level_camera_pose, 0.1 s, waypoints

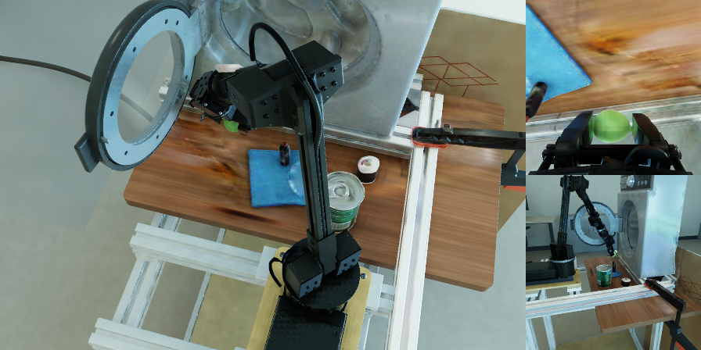R -44 784 573, 16 92 36, -90 -1 43, 40. Camera 861, 1 86 51, 100 -1 0
R489696393516592536410499543040

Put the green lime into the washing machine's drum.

R489696393516592535409501541023
